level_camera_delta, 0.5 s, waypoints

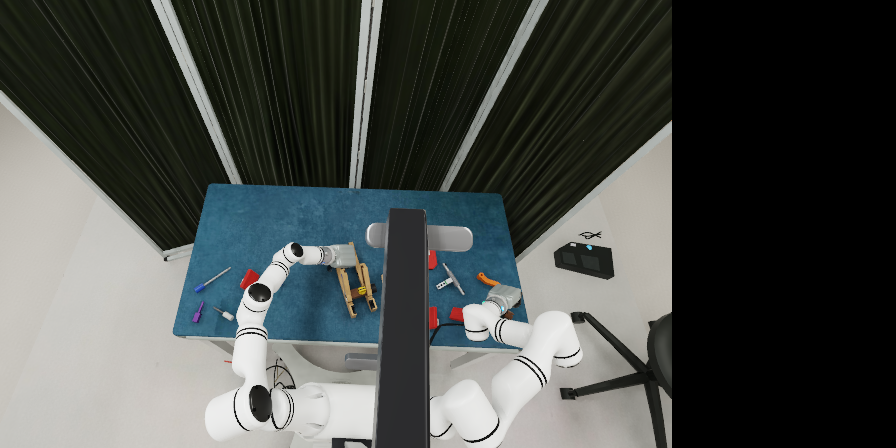R 547 1200 324, 10 94 -32, 55 22 81, 46, tips -9 69 134, -8 135 140, -15 90 84, -33 89 79, -52 94 76. L 14 1248 488, -26 96 -3, 92 26 29, 42, tips -7 61 136, -5 124 144, 5 84 86, 23 85 82, 42 91 79. Camera 1268, 1 88 48, 100 -1 0

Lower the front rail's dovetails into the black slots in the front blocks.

R498531492500500500498t500500500i500500500r500500500 L500500501500500500498t500500500i500500500m500500500r500500500
